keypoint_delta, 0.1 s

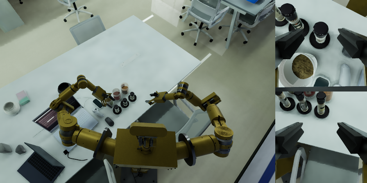R 111 1213 595, -51 80 33, 55 0 84, 65. L -214 1270 567, 52 84 -16, -29 -1 -96, 65. Camera 1423, 1 88 48, 100 -1 0

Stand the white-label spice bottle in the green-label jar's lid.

R500500500497500496502500504 L496492502502500497502500507
